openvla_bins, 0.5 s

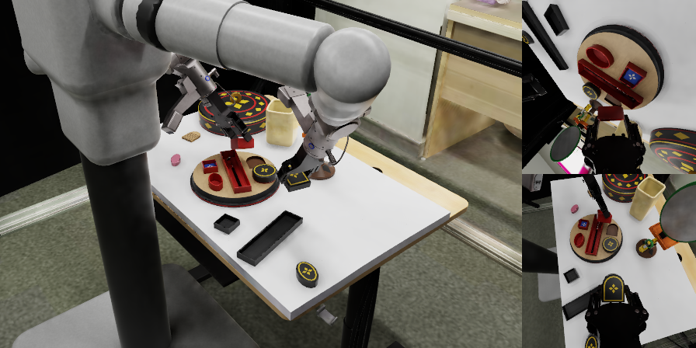R 75 3 1196, -23 44 87, 91 -23 35, 52. L -52 -93 1393, 57 75 32, -51 2 86, 57. Camera 783, 0 -83 -55

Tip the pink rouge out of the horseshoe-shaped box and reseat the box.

128 128 128 128 128 128 39 150 133 126 191 161 151 58
